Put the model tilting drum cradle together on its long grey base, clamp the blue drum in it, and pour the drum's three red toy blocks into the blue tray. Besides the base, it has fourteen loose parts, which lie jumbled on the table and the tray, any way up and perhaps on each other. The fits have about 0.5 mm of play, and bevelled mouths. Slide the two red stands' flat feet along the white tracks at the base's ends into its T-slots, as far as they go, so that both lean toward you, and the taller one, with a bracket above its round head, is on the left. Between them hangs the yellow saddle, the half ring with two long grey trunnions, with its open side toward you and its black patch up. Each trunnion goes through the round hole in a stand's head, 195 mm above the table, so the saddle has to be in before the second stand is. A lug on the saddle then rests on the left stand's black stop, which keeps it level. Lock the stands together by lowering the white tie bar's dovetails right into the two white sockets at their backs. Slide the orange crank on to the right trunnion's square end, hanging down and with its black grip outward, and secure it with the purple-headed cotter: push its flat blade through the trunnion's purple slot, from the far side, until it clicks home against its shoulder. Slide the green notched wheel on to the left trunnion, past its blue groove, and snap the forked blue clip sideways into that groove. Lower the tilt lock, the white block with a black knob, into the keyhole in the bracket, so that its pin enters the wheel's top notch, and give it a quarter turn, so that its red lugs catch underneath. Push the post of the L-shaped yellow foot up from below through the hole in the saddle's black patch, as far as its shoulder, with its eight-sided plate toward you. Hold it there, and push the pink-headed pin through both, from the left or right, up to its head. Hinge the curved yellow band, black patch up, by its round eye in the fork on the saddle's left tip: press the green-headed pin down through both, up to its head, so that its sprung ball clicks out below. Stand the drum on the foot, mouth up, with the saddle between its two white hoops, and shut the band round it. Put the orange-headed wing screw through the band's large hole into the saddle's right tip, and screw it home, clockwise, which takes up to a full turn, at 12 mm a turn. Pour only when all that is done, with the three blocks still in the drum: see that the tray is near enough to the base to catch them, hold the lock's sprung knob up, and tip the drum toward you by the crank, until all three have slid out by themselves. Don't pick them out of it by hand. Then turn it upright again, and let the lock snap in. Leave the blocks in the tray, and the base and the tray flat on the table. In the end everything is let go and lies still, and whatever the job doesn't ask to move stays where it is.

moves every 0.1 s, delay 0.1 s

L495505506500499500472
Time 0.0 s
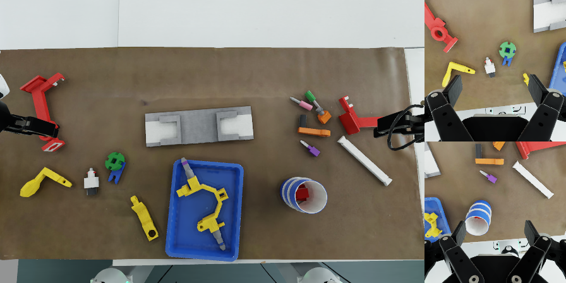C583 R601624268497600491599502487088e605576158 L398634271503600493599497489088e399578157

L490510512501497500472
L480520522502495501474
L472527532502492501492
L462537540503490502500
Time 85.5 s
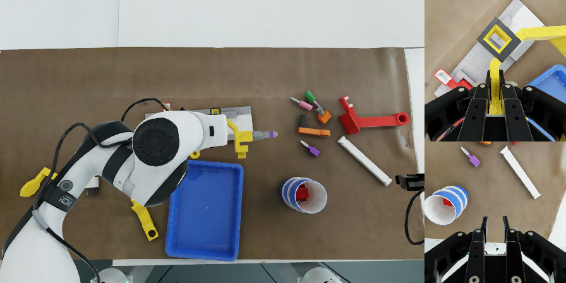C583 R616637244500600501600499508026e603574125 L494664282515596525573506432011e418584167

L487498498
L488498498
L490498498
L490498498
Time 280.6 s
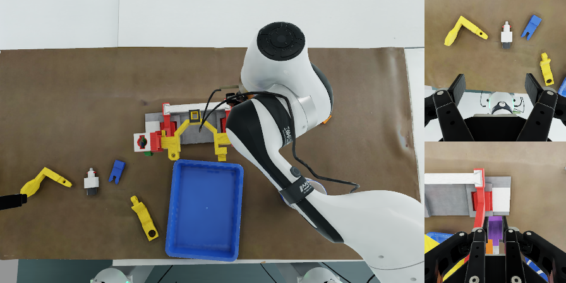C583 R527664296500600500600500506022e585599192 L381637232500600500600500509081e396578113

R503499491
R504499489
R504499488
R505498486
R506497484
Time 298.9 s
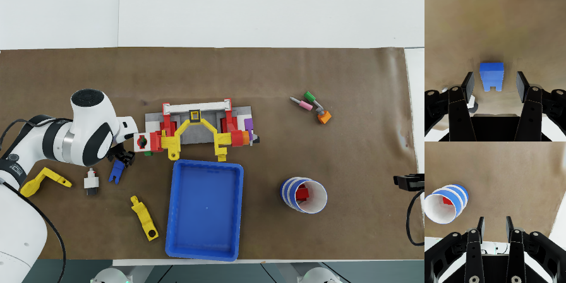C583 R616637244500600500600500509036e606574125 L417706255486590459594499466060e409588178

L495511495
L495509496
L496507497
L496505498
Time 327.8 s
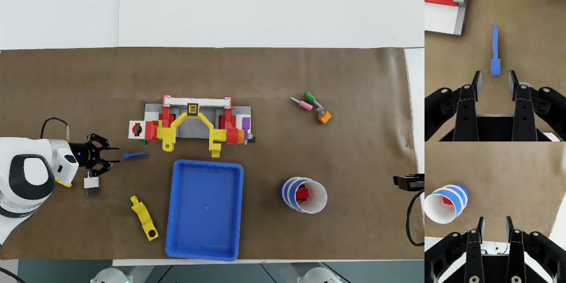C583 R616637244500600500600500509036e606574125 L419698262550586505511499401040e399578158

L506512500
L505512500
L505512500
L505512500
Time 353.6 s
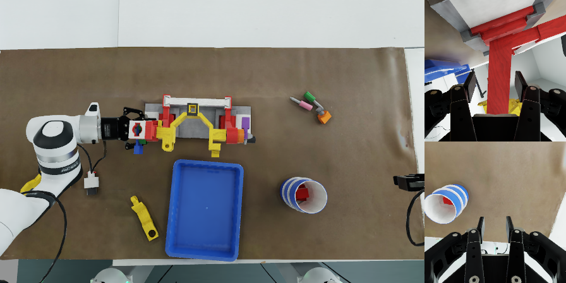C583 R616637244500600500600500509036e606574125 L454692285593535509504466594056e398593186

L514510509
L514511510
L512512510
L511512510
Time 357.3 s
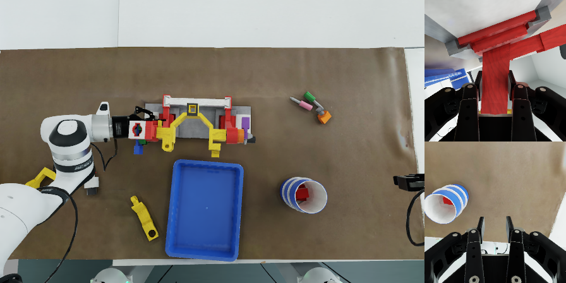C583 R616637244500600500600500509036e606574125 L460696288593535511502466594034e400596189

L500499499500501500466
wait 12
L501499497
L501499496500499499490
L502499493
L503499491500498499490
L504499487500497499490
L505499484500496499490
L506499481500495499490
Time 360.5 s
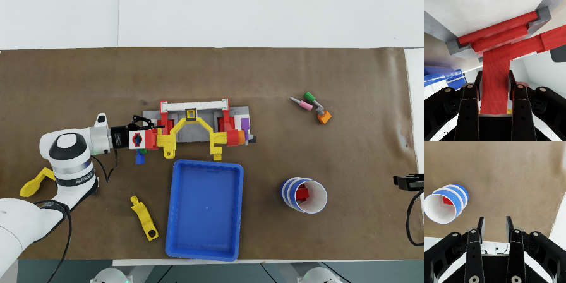C583 R616637244500600500600500509036e606574125 L459696282592535519494466594035e401591183

L513499484
L513499484
L513499484
L513499484
L519498484500501499490
L525498484
L530497483500503498490
L534497483500504498490
L536497483500504498490
L539497483500505498490
L542497483499505498490
L545496482499506497490
L545496482499506497490
L546496482499506497490
L549496482499507497490
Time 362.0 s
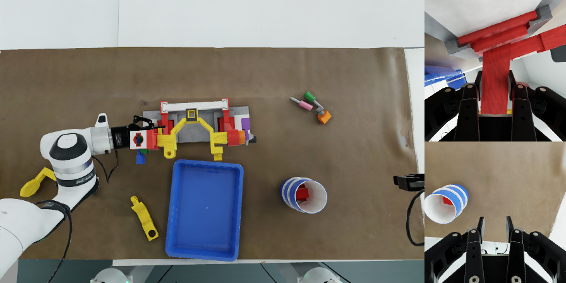C583 R616637244500600500600500509036e606574125 L460696282592535519494466594035e401591183

L549496482499507497490
L549496482499507497490
L549496482499507497490
L549496482499507497490
L549496482499507497490
L549496482499507497490
L549496482499507497490
L549496482499507497490
L540497485499506497490
L532497488499505498490
L532497488499505498490
L525498490499504498490
L520498492500503499490
L516498493
L516498493
L512499494500502499490
L510499495
L507499496
L504499497500501499490
L501499498
L499499498500500500490
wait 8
L500499498500500500522
L500499498500500500522
L500499498500500500522
L499500499500499500515
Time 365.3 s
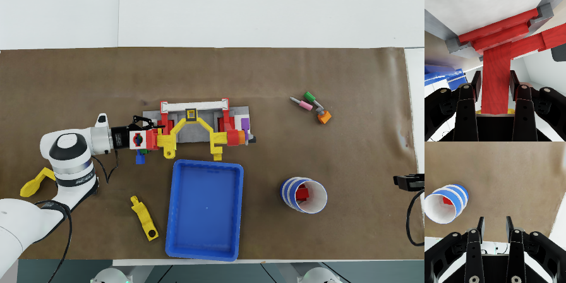C583 R616637244500600500600500509036e606574125 L460695282592535518495466594048e401591183

L498503501
L498505501
L499504502
L499503503
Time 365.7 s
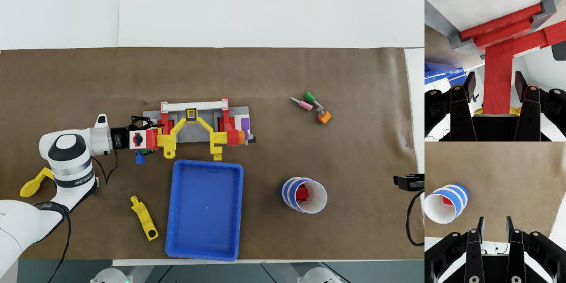C583 R616637244500600500600500509036e606574125 L460695281592534517495466594056e401590182

L499502504
L500502504
L501501503
L501500503
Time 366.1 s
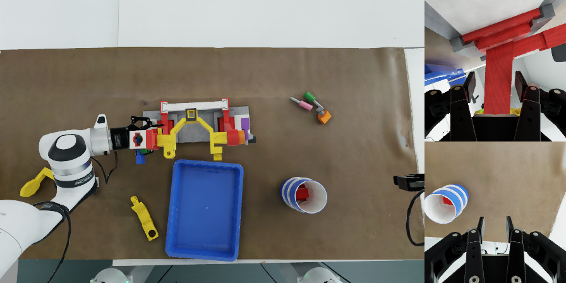C583 R616637244500600500600500509036e606574125 L459695281592535518495466594056e401590182

L502500502
L502500502
L502500501
L502501501
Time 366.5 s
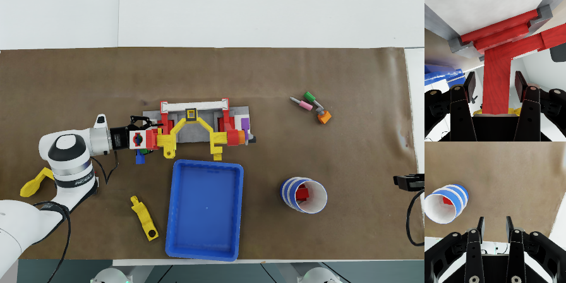C583 R616637244500600500600500509036e606574125 L459695282592535519494466594056e401590182

L502501500
hold
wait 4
L493499499500501500510
L487496498500501500510
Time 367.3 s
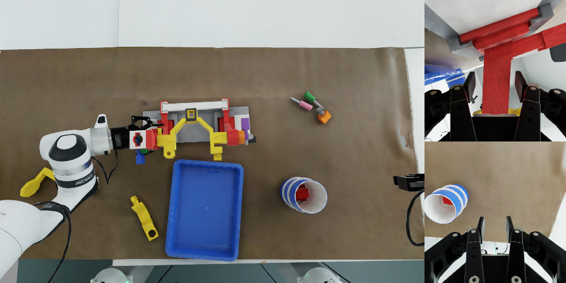C583 R616637244500600500600500509036e606574125 L460695282592535519493466594057e401590182

L478493496500501500509
L471490493
L462486485502504504500
L454483477503507508500
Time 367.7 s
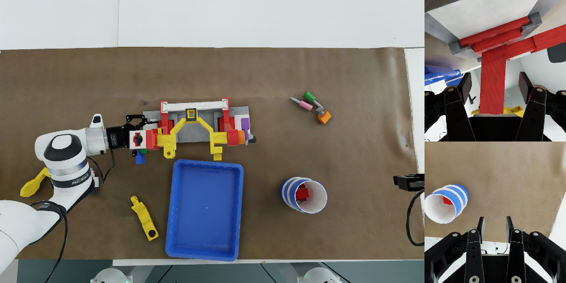C583 R616637244500600500600500509036e606574125 L455695282591535520492466594066e400590181

L449484466506514517500
L447485456509519524500
L447487450512523530500
L447490447514524534500
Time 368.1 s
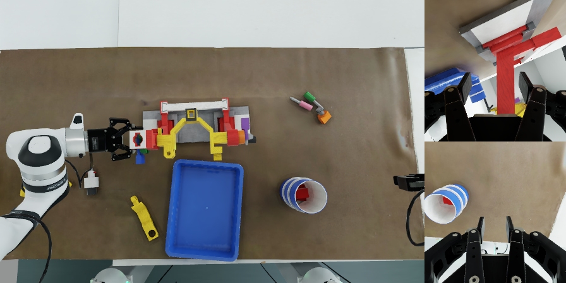C583 R616637244500600500600500509036e606574125 L440693275586551511512460591066e398585174

L447493447517525536500
L448495446518526536500
L448496446519528536500
L447497446519528535500
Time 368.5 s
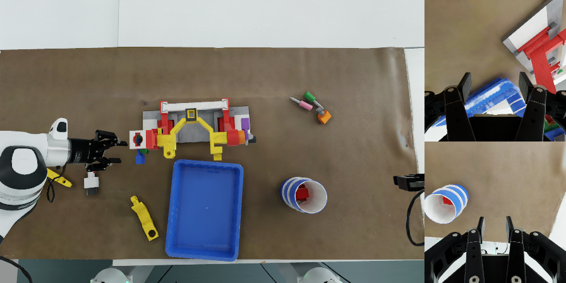C583 R616637244500600500600500509036e606574125 L425691262563578502549458576066e398579159

L447497448519529534500
L447497448519529534500
L451496451517528531500
L455496454516526529500
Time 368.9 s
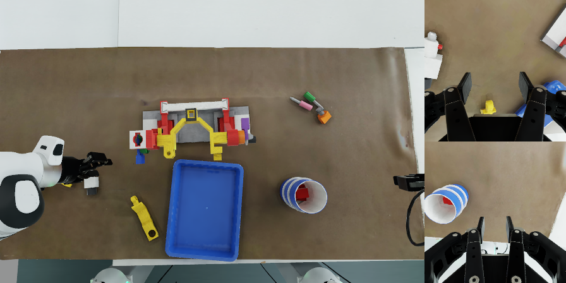C583 R616637244500600500600500509036e606574125 L410691249533594504581470550066e399575141

L459496459514524526500
L461497463513521524500
L466500469511518520500
L470504474509516517500
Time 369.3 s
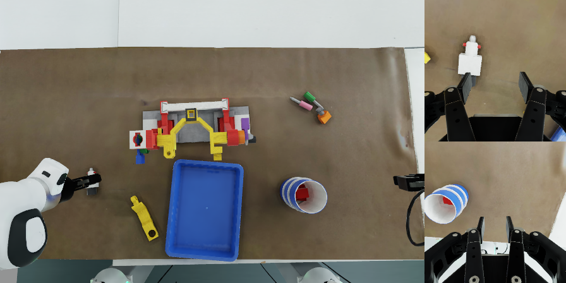C583 R616637244500600500600500509036e606574125 L399691239510599513596487526066e400576124

L476509482506512513500
L481512488504508510500
L485512494503505507500
L488510497502504506500
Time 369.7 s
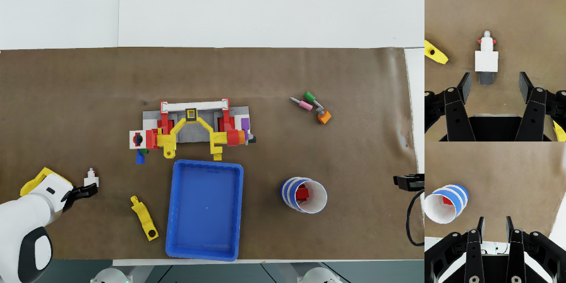C583 R616637244500600500600500509036e606574125 L395694235502598519599496515066e402577117

L489508498501503505500
L490507499500502504500
L490505500499502504500
L490503501499502503500
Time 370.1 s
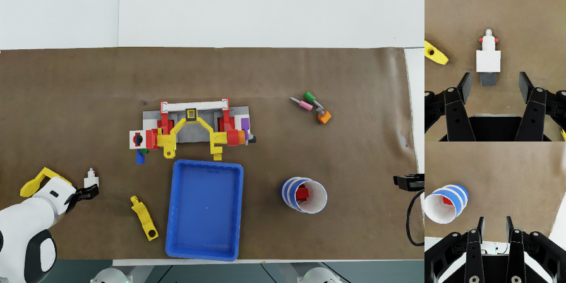C583 R616637244500600500600500509036e606574125 L394696234500598521599497513066e402577117

L490502501499502503500
L491502501499502503500
L491502501499501503500
L491502501499501503500
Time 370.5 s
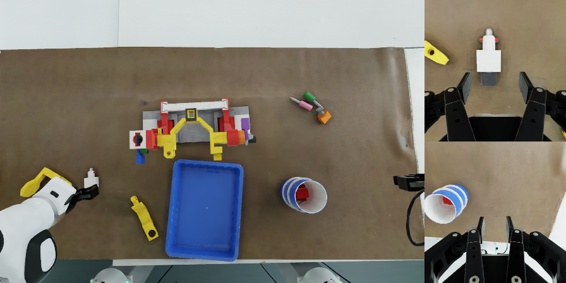C583 R616637244500600500600500509036e606574125 L394697234500598521599497513066e402577117

L492502502
L495501502
L498500502
L500499503
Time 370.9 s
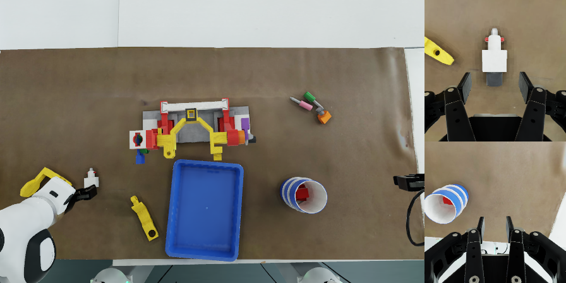C583 R616637244500600500600500509036e606574125 L392697233498598520599500512066e402577118

L500499502
L500499502
hold
hold
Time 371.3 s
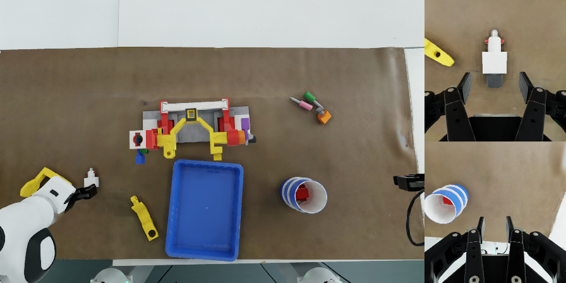C583 R616637244500600500600500509036e606574125 L392697234498598520599500512066e402576119

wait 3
L500503500
L500507501
L500510502
L500512503
L500514503
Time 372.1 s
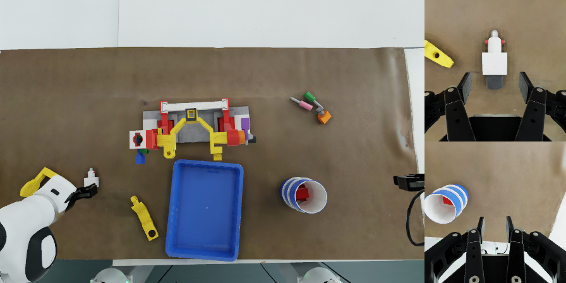C583 R616637244500600500600500509036e606574125 L392699235498598520599500512066e402576120

L500514503
L500514502
L500513502
L500513502
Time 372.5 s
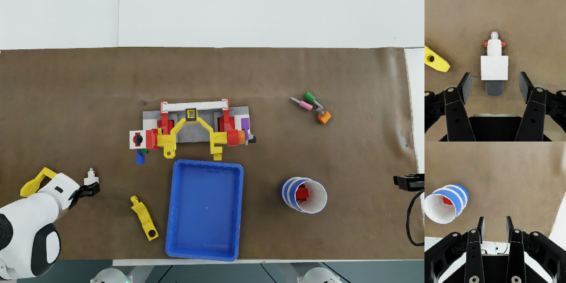C583 R616637244500600500600500509036e606574125 L392702236498598519599500512066e402576125

L500513502
L500513501
L500513501
L500512501
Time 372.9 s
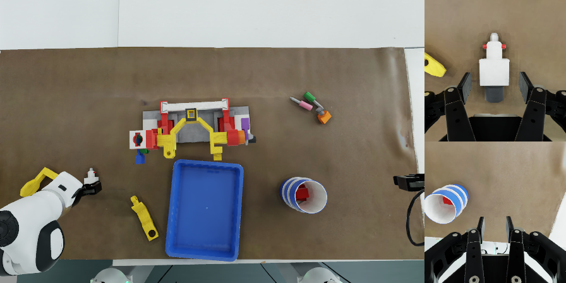C583 R616637244500600500600500509036e606574125 L391706236498598519599500511066e401575129

L500511501
L500508500
L500506500
L500504500
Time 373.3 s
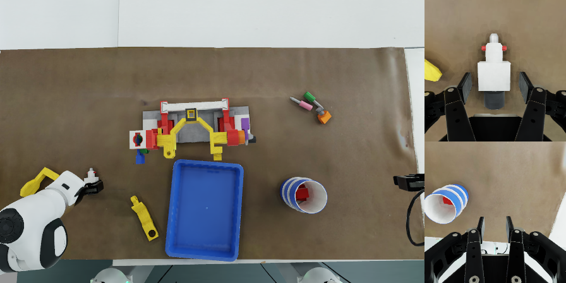C583 R616637244500600500600500509036e606574125 L391709237498598519599500511066e401575133

hold
hold
hold
hold
hold
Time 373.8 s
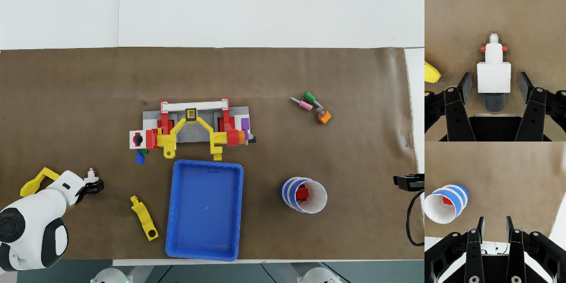C583 R616637244500600500600500509036e606574125 L391709237498598519599500511066e401575133

L500500498501499500460
L500501498501499500460
L500501498500499500460
L500500498500499500460
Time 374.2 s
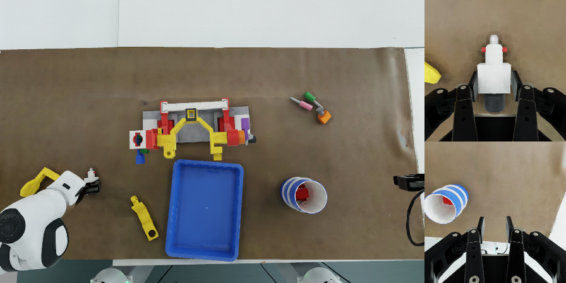C583 R616637244500600500600500509036e606574125 L391709237498598520599500511044e401575134

L500500498500500500460
L500500498500500500460
L500500498500500500460
L500500498
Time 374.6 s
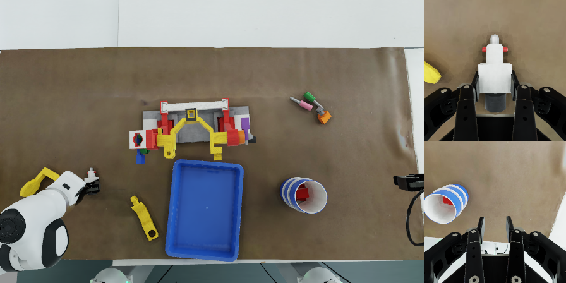C583 R616637244500600500600500509036e606574125 L391709237498598520599500512041e401575133

L500500498
L500500498
L500500498
L500500498
L500500498
L500500498
L500500498
L500500498
L500500498
L500500498
L500500498
L500494498
L500488498
L500481497
L500474498
L501461498
L501450497500501500490
L503443501497505499490
